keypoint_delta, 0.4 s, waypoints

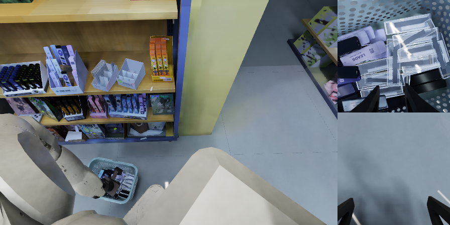R 553 1104 11, 55 63 55, 78 -13 -62, 89. L -314 1064 169, 14 96 24, 87 0 -50, 30. Base. Head 40 58. Camera 1156, 0 84 54, 100 0 0

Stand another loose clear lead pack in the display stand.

R500500500503499497496500503 L499529497504500497496500501 B500500500
